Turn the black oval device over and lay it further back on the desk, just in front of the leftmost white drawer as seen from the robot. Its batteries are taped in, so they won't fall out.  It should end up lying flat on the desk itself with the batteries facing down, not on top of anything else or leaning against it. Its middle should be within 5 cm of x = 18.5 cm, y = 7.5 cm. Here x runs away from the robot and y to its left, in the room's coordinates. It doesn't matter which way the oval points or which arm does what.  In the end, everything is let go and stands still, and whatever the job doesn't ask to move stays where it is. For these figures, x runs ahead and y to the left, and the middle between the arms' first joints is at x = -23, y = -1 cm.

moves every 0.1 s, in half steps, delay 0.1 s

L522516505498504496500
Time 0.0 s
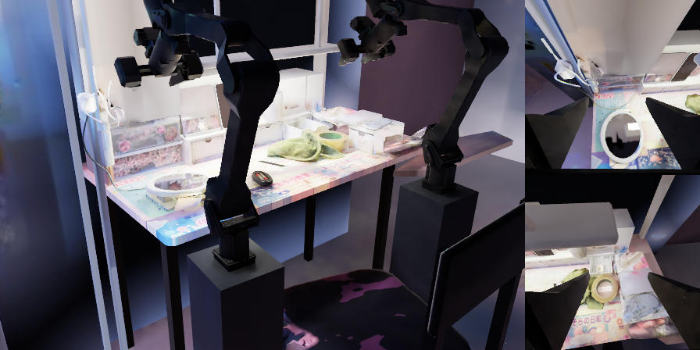C523 R570563610459566563584500555086 L439563524458565563583500556086

L545530511496506492500
L574550516492510488500
L592562517488512483500
L600568519485512483500
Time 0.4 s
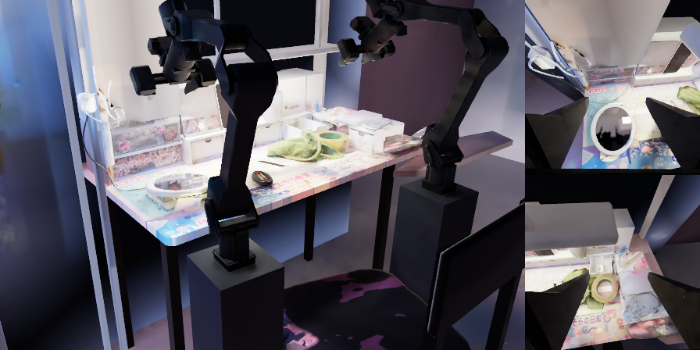C523 R570563610459566563584500555086 L450570526465570563586497551086

L600568519482510483500
L597570519480508487500
L596572518479506488500
L596572518481506492500
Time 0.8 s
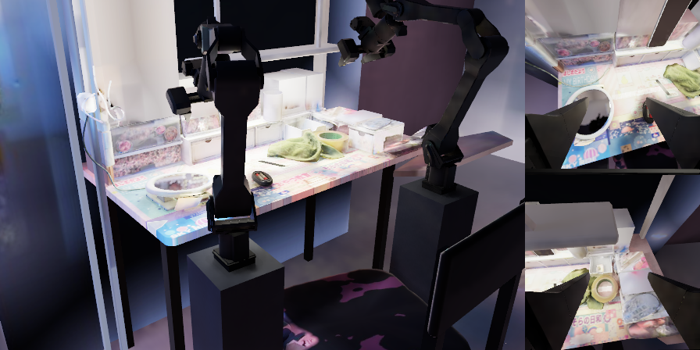C523 R570563610459566563584500555086 L470584530477580555589494546086

L596574518481506495500
L595574519483508499500
L595576519483508502500
L587576516486508502500
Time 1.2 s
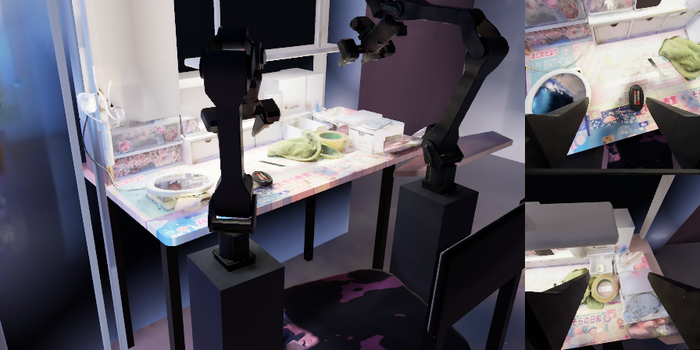C523 R570563610459566563584500555086 L487597533481587546590497543086

L583574515488506503500
L561558513493508502500
L545544511499510502500
L521522506
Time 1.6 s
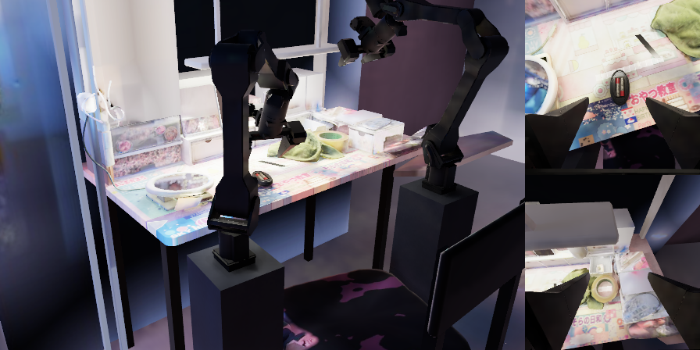C523 R570563610459566563584500555086 L504612536482590540593502537086

L509506502
hold
hold
hold
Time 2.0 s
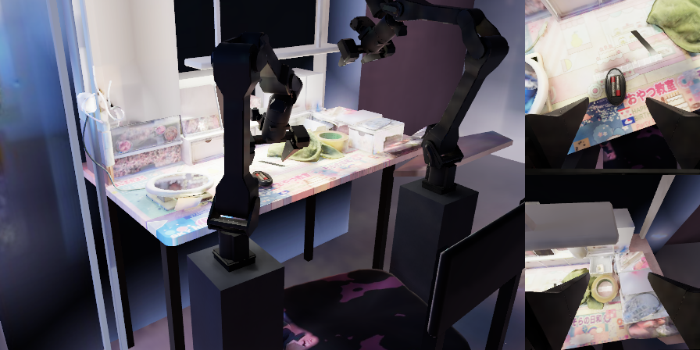C523 R570563610459566563584500555086 L506614536483590540594503535086

L493516515500498500500
L488532531500496500500
L484550539
L484554539500496500500
L488550528500496500492
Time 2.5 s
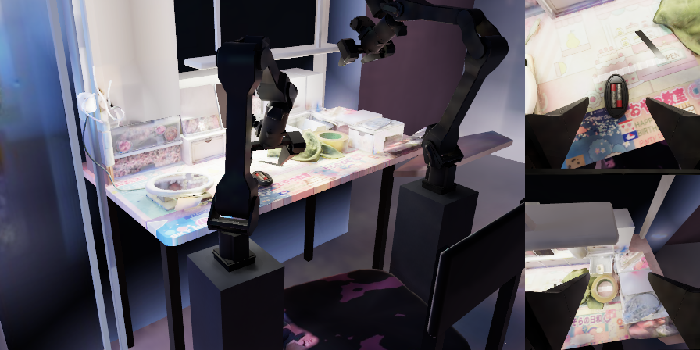C523 R570563610459566563584500555086 L503621542482590540593503537086

L491538524500496500492
L496524515500498500486
L497518508500498500490
L496510505500500500464
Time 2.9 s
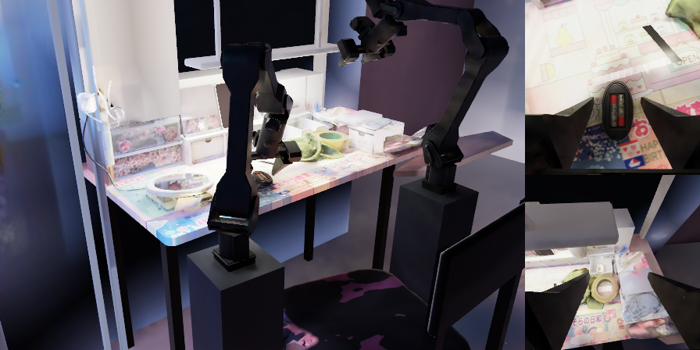C523 R570563610459566563584500555086 L502628545481590539592503539070

L499506502500500500474
L499502502500500500482
L500502500500500500491
L503502500500500500491
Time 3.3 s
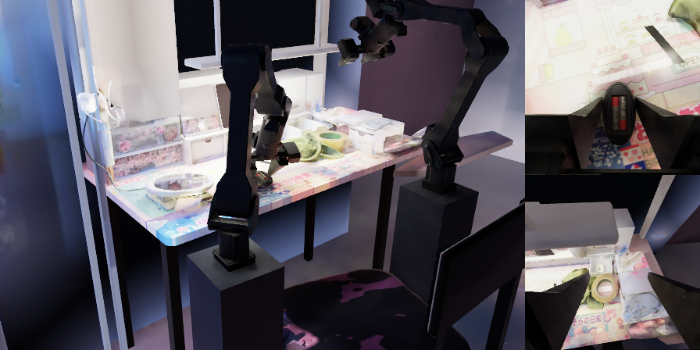C523 R570563610459566563584500555086 L501629546481590539592503540045

L500500500500500500491
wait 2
R484510482498498512500 L502480501504498495490
R469520462497496520500 L500460500506496492490
R449534439490496538500 L502450504520486478490
R437542425484496552500 L501452506533476465490
R434544422478494559500 L502458507538472459490
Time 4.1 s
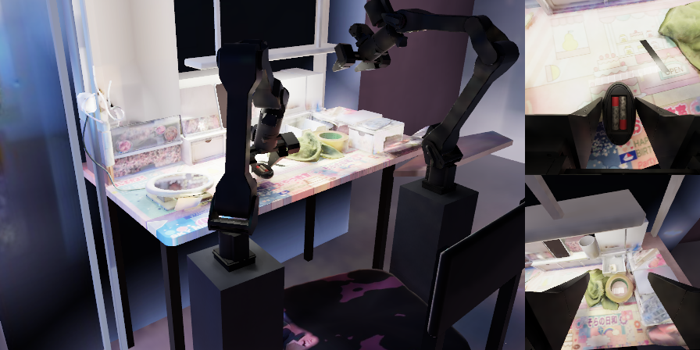C523 R563568601446560559581517557086 L501622546487588546589490545045

R441540427475494557500 L502460507538474456490
R442536431472494554500 L501462508538478456490
R444534432469492552500 L501462508538480456490
R447532435464490551500 L503462510539484454490
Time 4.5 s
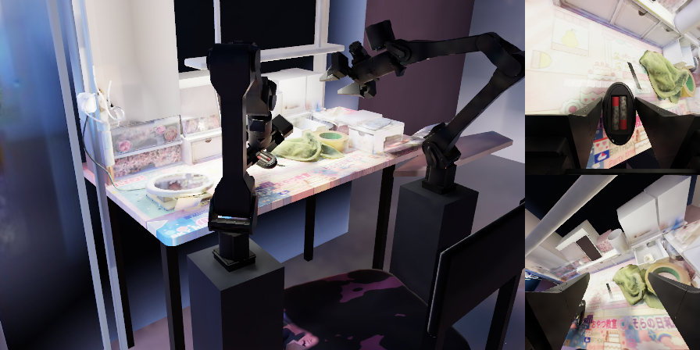C523 R550577586424544548565556552086 L502615548502575567571452552045

R447532435463486550500 L504460511539486452490
R446532436461484546500 L504460511539490452490
R444534435459480542500 L503458512539492452490
R443536434457478538500 L504458514539496452490
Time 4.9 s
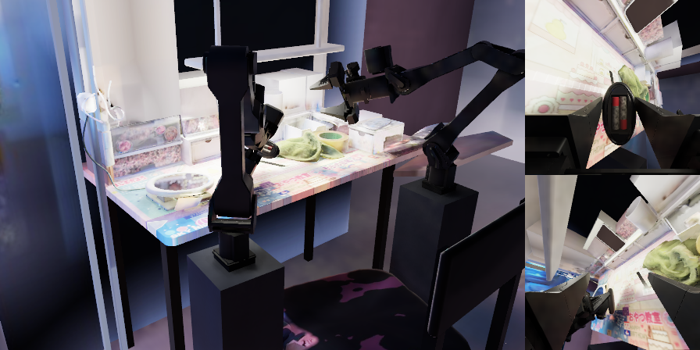C523 R539584572408526531537585538086 L503608551515552584544420541045

R442536431456476536500 L502456517540498453490
R440534431457472532500 L505456519539504454490
R438534430458470528500 L505456519538508456490
R448528443468476518500 L502462520529508467490
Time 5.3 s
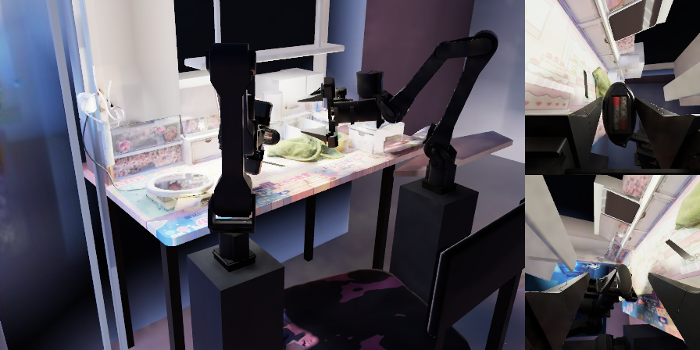C523 R526591558401509508510599513086 L504600555526520594514402517045

R458520459477484513500 L503468518522508476490
R478510483491492505500 L501484511512504489490
R492504494 L500492503505502497490
hold
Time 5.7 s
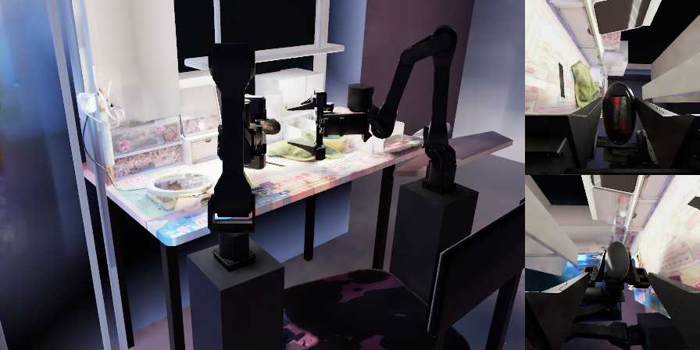C523 R520594551400503498503600500086 L505595558532504595499400504045

hold
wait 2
R478496503
R455494502
R449496503500500500493
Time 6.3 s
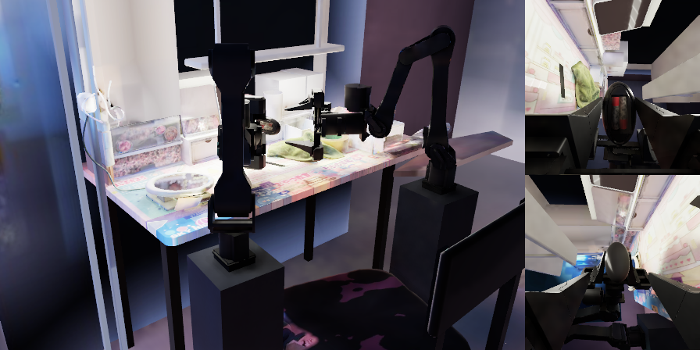C523 R518594551400503498503600500086 L504595558532504595500400504044

R456500501500500500493
R470500502500500500487
R482502501498502499489
R490500500500502500466
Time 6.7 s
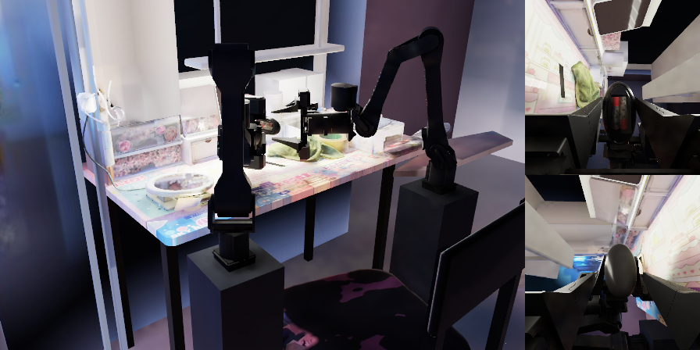C523 R509594551400503497503600500065 L504595558532504595500400504044

R494500501500500500475
R499502502500500500482
R500500500500500500492
R499500502500500500492
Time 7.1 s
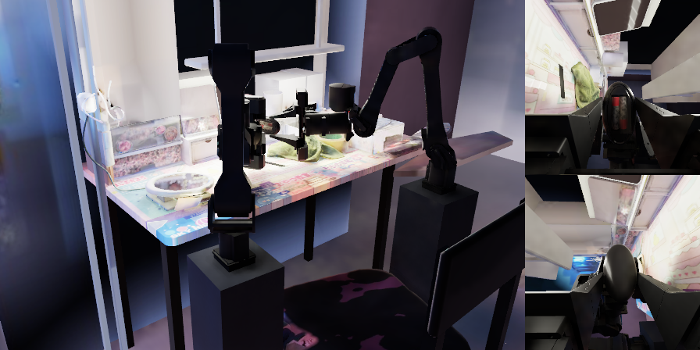C523 R508594551400503498503600500044 L504595558532504595500400504044

R499500502500500500492
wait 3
L500498500500500500526
L498500499500500500526
L500500497500500500518
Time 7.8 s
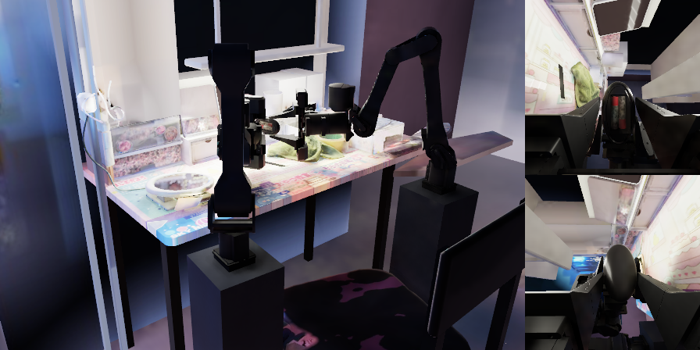C523 R508594551400503498503600500044 L504595558532504595500400504062

L500502497
L488500473499496504514
L476494450499492507516
R484502508511502493490 L454484430496484527507
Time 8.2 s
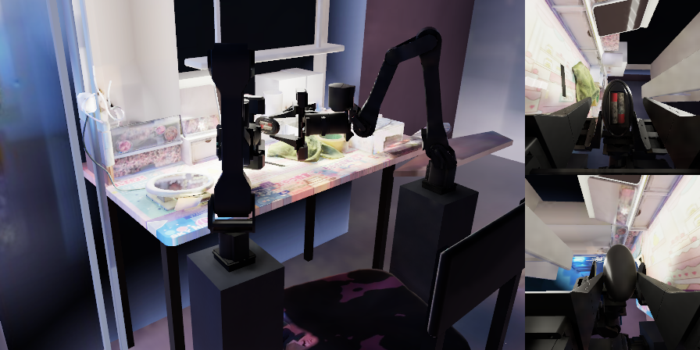C523 R508594552400503498503600500044 L503594554531504595501400504083

R469506513522504485490 L434474419491476547500
R454510519541504474490 L425472427486474556500
R448516520551504469490 L425466440484474556500
R449520519554500464490 L423462452481478556500
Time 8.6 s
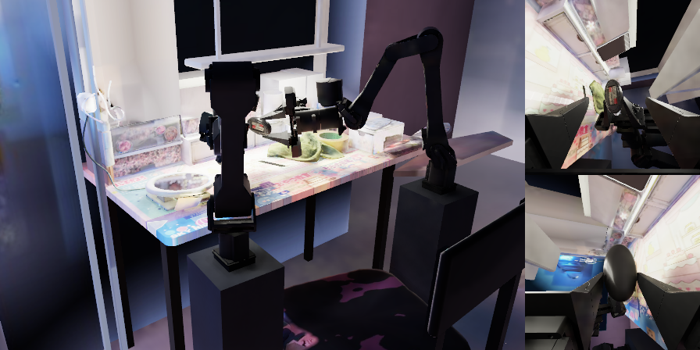C523 R501596555401516501516597520044 L490589540513518597530406513086

R453520517554496464490 L423462459478480557500
R459524516553492463490 L423460465474484556500
R462528516553490463490 L425460469469486555500
R468532515550488463490 L422460473465488554500
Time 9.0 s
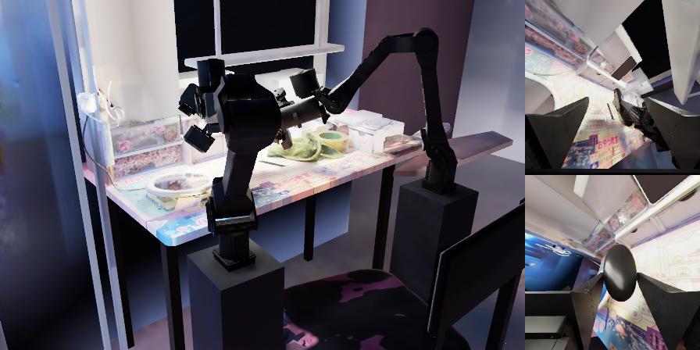C523 R492601558408539507536576554044 L475581532492535593561428532086

R470536512548484462490 L419460476463490553500
R471536510548480462490 L415458478460494547500
R474542510548478459490 L414456480458496546500
R477544510547474461490 L410454482456498542500
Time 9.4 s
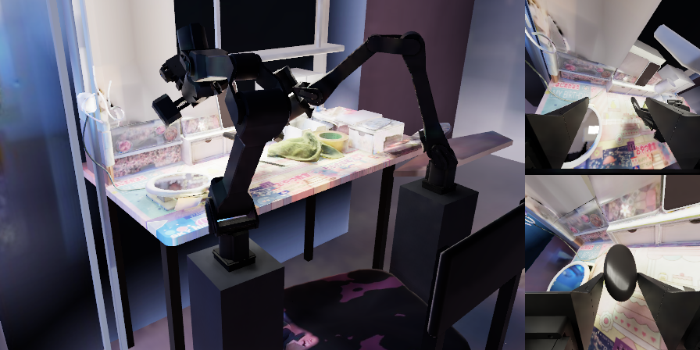C523 R486608561420558512543542580044 L458572527472552581579464550086

R481548508544472461490 L407454485456498536500
R487550507536474465490 L423464487466498524500
R491548505531478468490 L443474491476498517500
R492546504519486482490 L470488496488498508500
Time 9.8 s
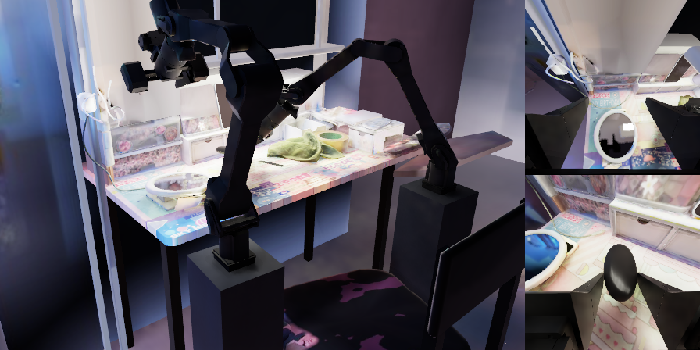C523 R483618563434573516532508595044 L441564524459563565583496556086

R493546502509492492490 L492496501
R497540500
R500530500
R498516499
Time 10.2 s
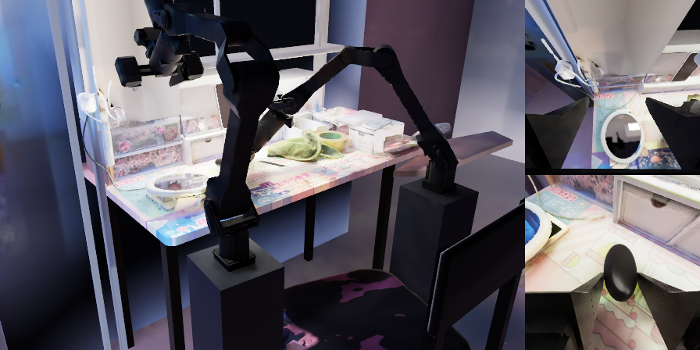C523 R483626563438576518527500596044 L439563524457565563583501556086

R498510499
R500506500
R501502498
hold
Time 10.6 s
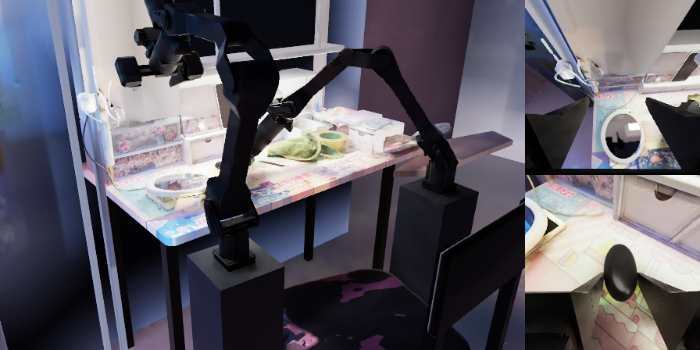C523 R482628564437576518527500596044 L439563524457565563583501556086

hold
hold
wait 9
R498498499500500500527
R502498501501500498527
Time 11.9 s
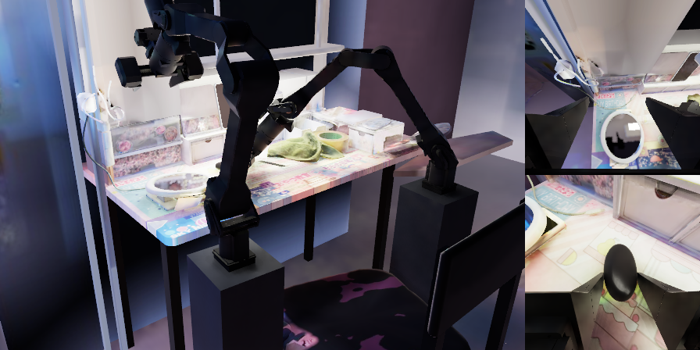C523 R483628564438576518527500596048 L439563524457565563583500556086

R500494500500500500519
R501492498
R510476497
R517454495
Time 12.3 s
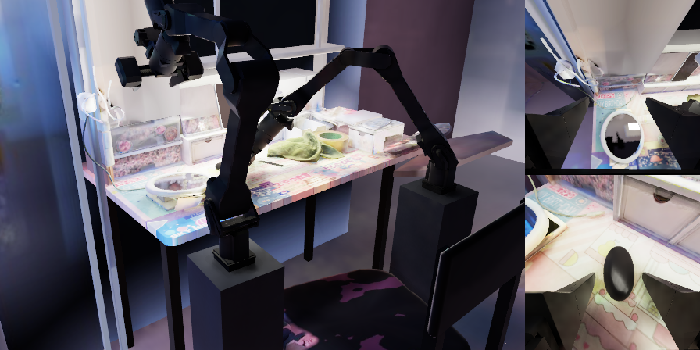C523 R483627563437576518527500596069 L439563524457565563583500556086

R534426489
R548408485
R550418486
R547438486
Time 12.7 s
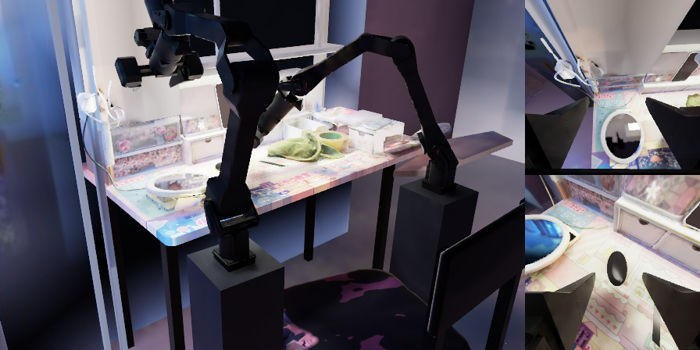C523 R489611561437576517526500596069 L439563524457565563583500556086

R526472493
R510494497
hold
hold
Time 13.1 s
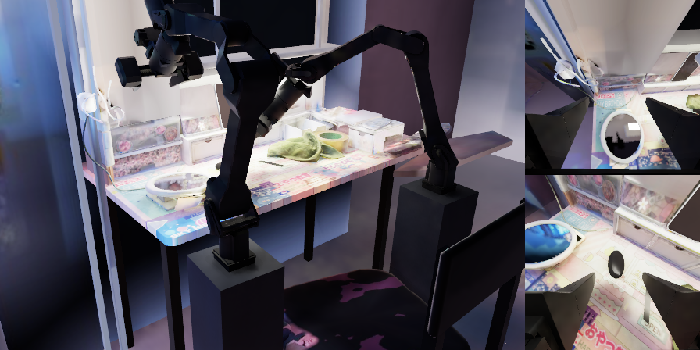C523 R494605560437576517526500596069 L439563524457565563583500556086

hold
hold
hold
hold
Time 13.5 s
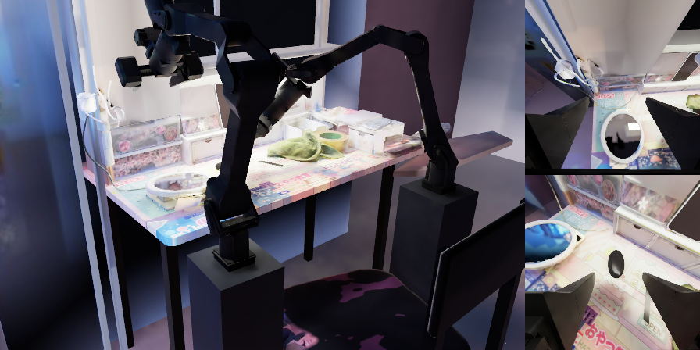C523 R494605560437576517526500596069 L439563524457565563583500556086

hold
hold
hold
hold
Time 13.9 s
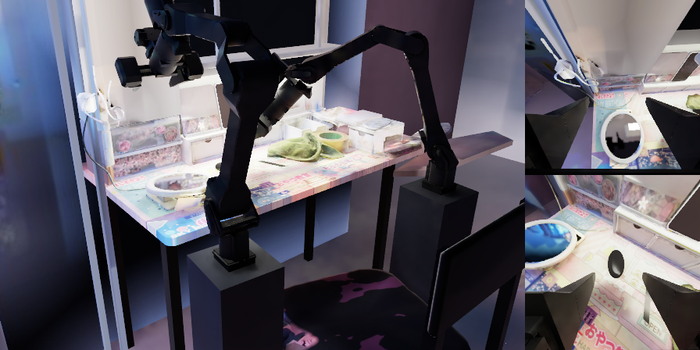C523 R494605560437576517526500596069 L439563524457565563583500556086

hold
hold
hold
hold
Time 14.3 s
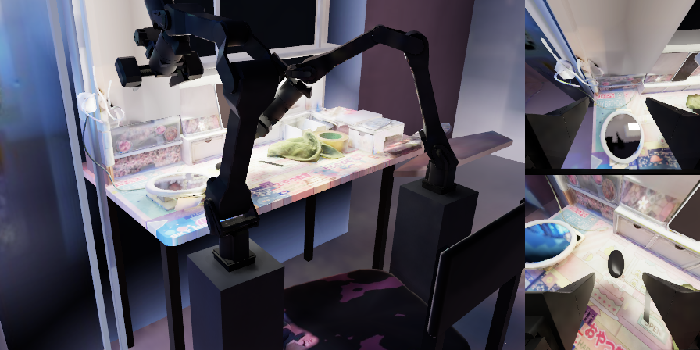C523 R494605560437576517526500596069 L439563524457565563583500556086

hold
hold
hold
R498496499
done
